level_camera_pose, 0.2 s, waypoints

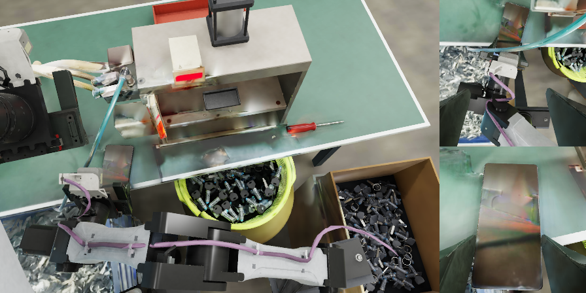R -265 710 175, 1 39 92, 100 -2 -1, 74. L -253 414 169, -12 89 44, 97 1 23, 87. Camera 729, 0 93 36, 100 0 0
R434677294501539592600498499074 L437603292488589544597501523087

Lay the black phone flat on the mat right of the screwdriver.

R440664288496551586600500505064
